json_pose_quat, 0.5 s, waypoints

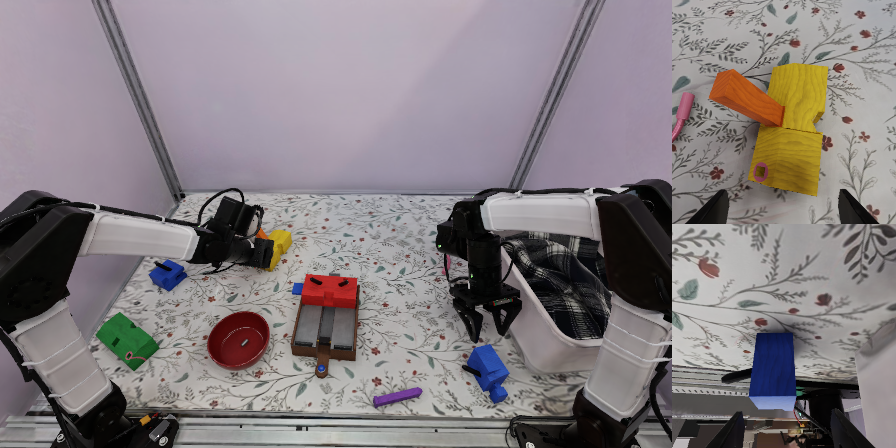R 172 -276 86, -48 -13 -87, 26 -97 0, 58. L 399 223 77, 67 -13 -73, -20 -98 -1, 72. Camera -172 9 649, 77 2 -64, 2 -100 -1
{"right": {"position": [0.172, -0.276, 0.086], "rotation": [0.033, 0.958, 0.127, -0.255], "gripper": 0.058}, "left": {"position": [0.399, 0.223, 0.077], "rotation": [0.032, 0.924, -0.095, 0.368], "gripper": 0.072}}

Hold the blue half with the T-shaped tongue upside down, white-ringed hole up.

{"right": {"position": [0.158, -0.270, 0.053], "rotation": [0.035, 0.957, 0.126, -0.258]}, "left": {"rotation": [0.032, 0.925, -0.095, 0.367], "gripper": 0.071}}
